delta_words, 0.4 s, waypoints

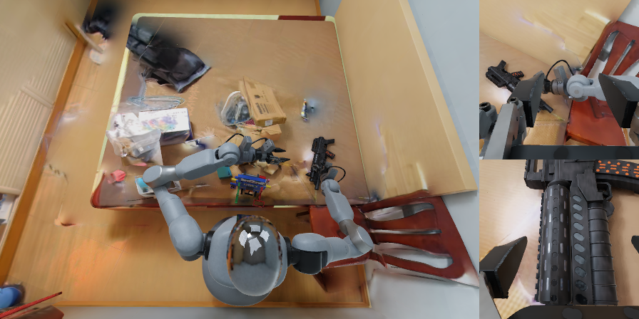R 599 1392 435, 16 70 70, 95 8 -30, 98. L 234 921 334, 94 31 9, 21 -38 -90, 57. Camera 1454, 1 95 32, 100 -1 0

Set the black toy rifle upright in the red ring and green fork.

R right 6 down 45 away 39 tipaway 0 open 1 L right 0 tipaway 0 open 1
